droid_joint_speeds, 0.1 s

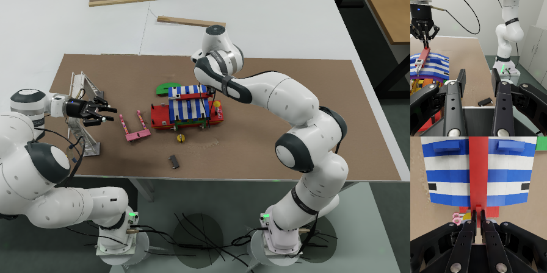R joints 22 13 10 -95 0 107 -64, 518 -39 204, 0 3 -100, 99 12 0, 8. L joints 4 -14 27 -138 -53 66 127, 330 346 298, -12 -99 -11, -99 11 9, 39. Camera -189 -7 1126, 46 -1 -89, 0 -100 2

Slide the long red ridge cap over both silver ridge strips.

[0.03, 0.03, 0.01, 0.06, -0.01, -0.03, 0.04, 1.00, 0.00, 0.00, 0.00, 0.00, 0.00, 0.00, 0.00, 0.55]
